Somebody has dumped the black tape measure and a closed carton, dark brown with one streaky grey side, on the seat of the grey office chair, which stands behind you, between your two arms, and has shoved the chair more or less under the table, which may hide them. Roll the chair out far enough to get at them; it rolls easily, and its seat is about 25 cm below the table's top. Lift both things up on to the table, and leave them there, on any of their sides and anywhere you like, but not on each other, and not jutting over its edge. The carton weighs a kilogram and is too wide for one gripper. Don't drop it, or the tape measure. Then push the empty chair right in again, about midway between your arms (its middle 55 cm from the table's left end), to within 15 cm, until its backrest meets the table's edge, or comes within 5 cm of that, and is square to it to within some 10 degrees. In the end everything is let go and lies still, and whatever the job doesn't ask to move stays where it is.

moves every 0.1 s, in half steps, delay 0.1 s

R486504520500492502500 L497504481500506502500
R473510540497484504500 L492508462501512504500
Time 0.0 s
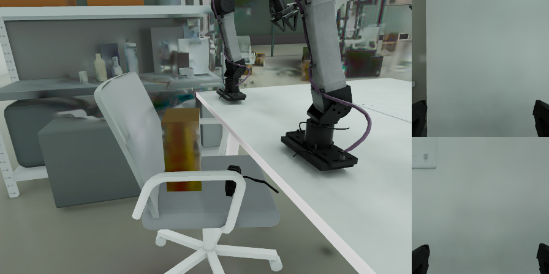C521 R635504412544589514523504403090 L595505593543590509523499403089

R457514560495474505500 L487514443501518506500
R444514568495472503500 L479516432501520506500
R440510565495472503500 L475514433501520508500
R439510563495474503500 L473514433501518508500
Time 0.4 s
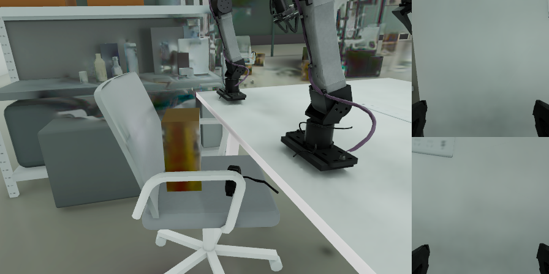C521 R628507424538590519540503408090 L595506582542591504510500401089

R443512563495474505500 L473518433500518510500
R443516563493474507500 L469522432500518512500
R459512538495486505500 L473518455500510510500
R458512533495486503500 L473516459500510510500
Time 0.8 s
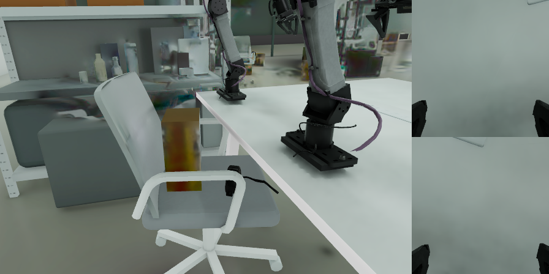C521 R620509436531592524556502417090 L593508571540592499497500400089

R451512538495482503500 L472518453502512511500
R443512549493476503500 L469520444502516511500
R437512550495472503500 L465520441502518511500
R436514544493472503500 L465520445502516511500
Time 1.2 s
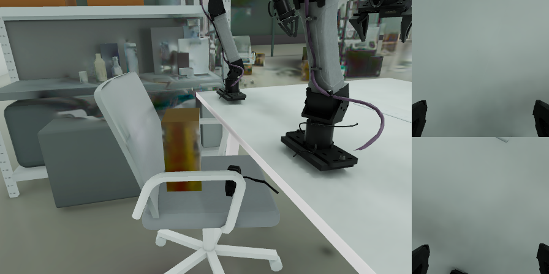C521 R614511443527593526565502424090 L591510563537593497489501401089

R444514533493476503500 L467516456502514511500
R438512530493472503500 L467518456502514511500
R433514527493470503500 L465518456502516511500
R442512519496474501500 L468518464503514509500
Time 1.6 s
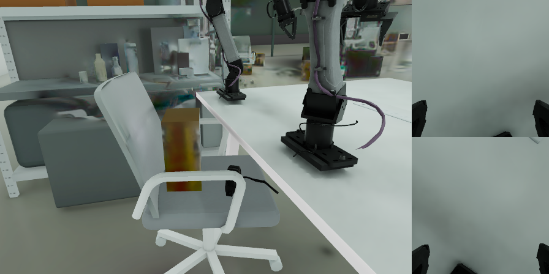C521 R603514452519594527580501440090 L588512553534594492476501403089

R437512512496472501500 L465516468503514509500
R429510510496468499500 L463516469503516507500
R440506506496472499500 L468514476503512505500
R437508503496470501500 L468514476503514505500
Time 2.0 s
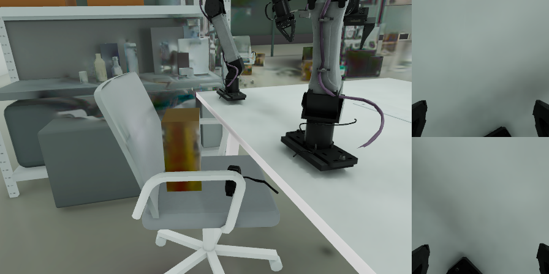C521 R592516456513595529590501457090 L584514546531594489466500406089

R431512500496468501500 L468514474503516505500
R441510498496472499500 L473512479503512505500
R436510497496470499500 L473512477503514505500
R431508500496468499500 L472512475502516502500
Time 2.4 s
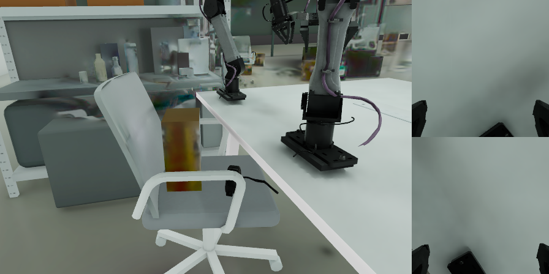C521 R585517458509595529595500470090 L581516542529595487458501409089

R441510498496472501500 L475512480502514502500
R439510500496470501500 L473512477502514502500
R435512501496468501500 L474510473502516502500
R443510500498472500500 L477510478502514502500
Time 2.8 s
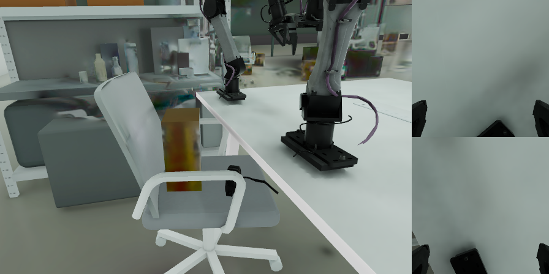C521 R575519459504596528599500487090 L578517538527595485450501413089

R439512500498472500500 L474512475502516502500
R435514503498468502500 L472514473502518502500
R444510505500474502500 L473512477502516502500
R441514502498472502500 L471510477502516500500
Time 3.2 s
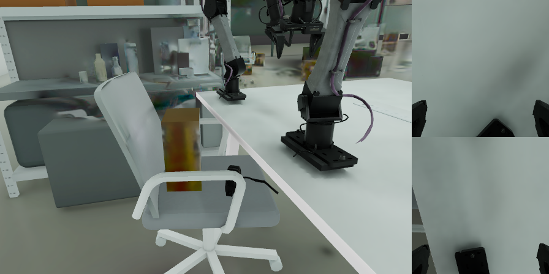C521 R563521460497596526600500510090 L574519532524596483440501420089

R433520501498468500500 L468512474502520500500
R441518500498472500500 L471512479502518500500
R438520498500470500500 L467512478502518500500
R434520495500468502500 L464512476500522500500
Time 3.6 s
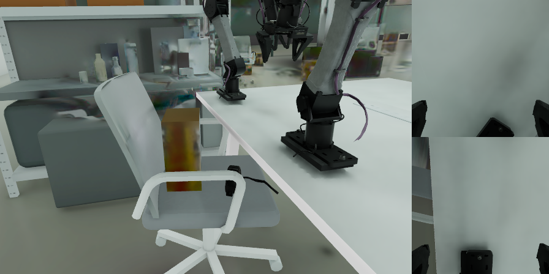C521 R554524459493597524597500526090 L570520527522596481432501427089

R442518494500472502500 L467510480500520500500
R439520490500470502500 L465512480500522500500
R433522487500468502500 L460514475500526500500
R440520486500470500500 L461514477502524500500
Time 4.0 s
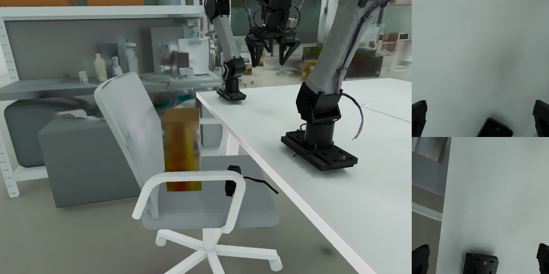C521 R544527457489597522590500543090 L564522523520596478423501436089

R436524483500470502500 L459514479502526500500
R432526480502468502500 L455512476500528500500
R438522481502470502500 L459514481500526500500
R434524481502468502500 L457514478500526500500
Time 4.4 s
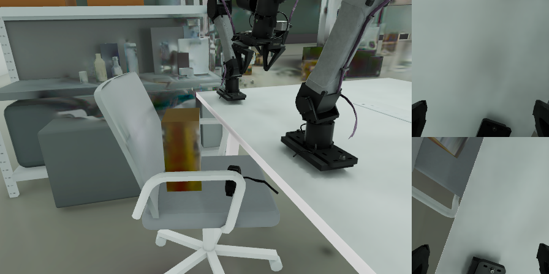C521 R535530454486597519582501557090 L559524519517596476416501446089

R430524482502466502500 L455514476500528500500
R436522481502470502500 L459512479500526500500
R434524481502468502500 L459514479502528500500
R429526478502466502500 L455516476502530500500
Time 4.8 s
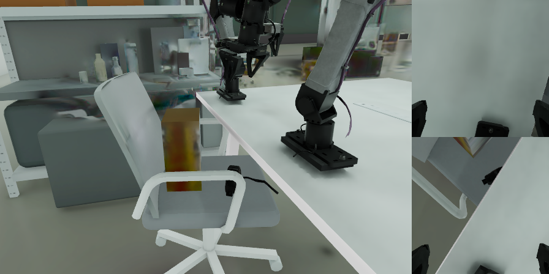C521 R525534451482597517571501570090 L552525514514596474409501458089

R436522481502468502500 L459516477502526502500
R435530479500466502500 L455520476502528502500
R433534478500464502500 L450522473504530503500
R435534477500466502500 L449522475504530503500
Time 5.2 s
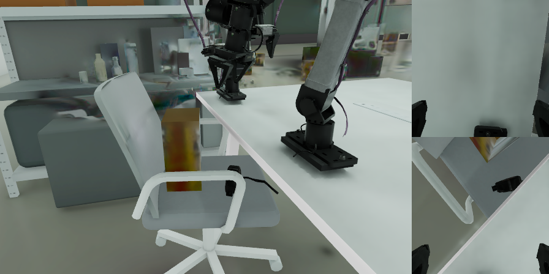C521 R514539447480597513556500583090 L545527510510595471403502474089

R435542477497466504500 L446524473502530502500
R437548479499466504500 L442526474502530502500
R435554477497464504500 L438526471502532502500
R437564475497464506494 L436526471502530502500
